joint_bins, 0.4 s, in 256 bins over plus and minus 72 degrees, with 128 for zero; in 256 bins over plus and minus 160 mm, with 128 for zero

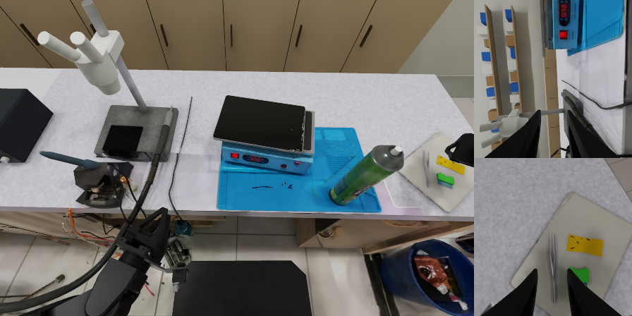R joints 0 42 -9 -83 -41 -13 54, 512 -561 114, 55 -25 -80, -41 -91 1, 32. L joints -13 -53 -59 111 -69 24 -41, 340 182 128, 92 -34 -17, -16 6 -98, 29. Torso joints 20. Base. Camera 218 24 587, 50 0 -86, 0 -100 0

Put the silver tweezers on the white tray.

133 130 124 116 127 124 133 83 128 128 128 128 128 128 128 75 128 128 128 128
